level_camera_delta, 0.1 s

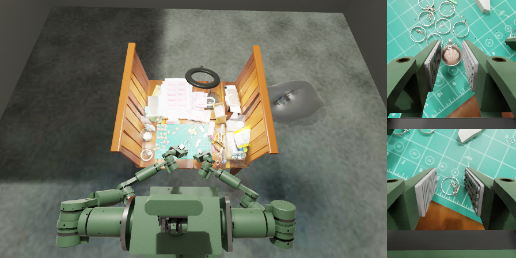R 65 1464 439, -18 91 38, 90 0 43, 33. L -36 1449 470, 31 87 38, 81 -3 -59, 25. Camera 1487, 2 91 41, 100 -2 0

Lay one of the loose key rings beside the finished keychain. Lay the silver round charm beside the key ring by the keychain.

R505492499500500500502 L513500497503503498493
